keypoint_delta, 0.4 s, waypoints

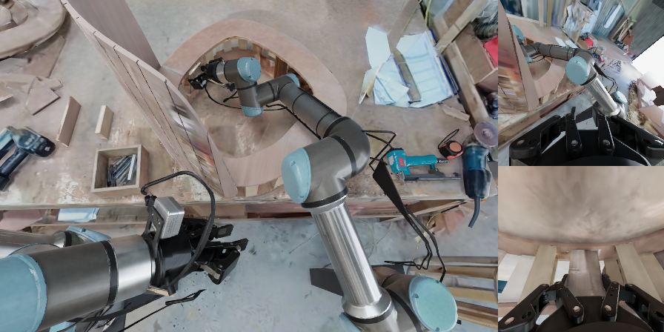R -201 774 694, -71 56 42, -51 0 -86, 74. L -20 465 37, 69 69 24, 65 -44 -62, 40. Camera 873, 2 93 36, 100 -2 0

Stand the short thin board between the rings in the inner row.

R484487509495525457536525526 L500500500503498497497502503
